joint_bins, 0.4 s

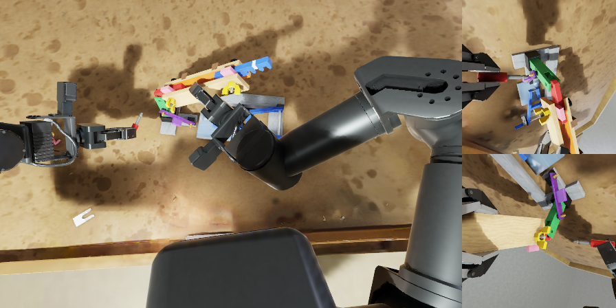R joints 76 -158 -53 -127 -11 67 -8, 513 29 229, 82 43 -38, 12 53 84, 56. L joints -50 68 -57 -95 94 54 -19, 462 244 151, 26 -71 -65, -44 -69 57, 16. Camera 146 -2 848, 30 -4 -95, -11 -99 0

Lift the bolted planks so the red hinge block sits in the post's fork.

132 127 129 130 129 128 125 99 128 128 128 128 128 128 128 0
